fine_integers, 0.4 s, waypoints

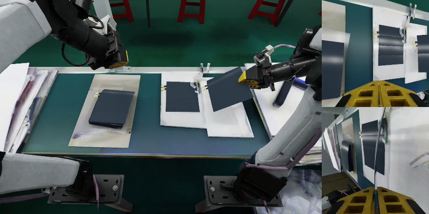R 327 -272 129, 20 81 -55, -1 -56 -83, 3. L 297 118 239, 40 -43 -81, 1 -88 47, 0. Camera -84 -1 553, 58 2 -82, 2 -100 -1
32713,-27177,12923,-21614,1238,-2130,252,29694,11834,23863,26060,1519,5342,0

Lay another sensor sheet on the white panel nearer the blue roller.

32280,-26927,8421,-21684,1314,-2539,0,29694,11834,23863,26059,1519,5344,0
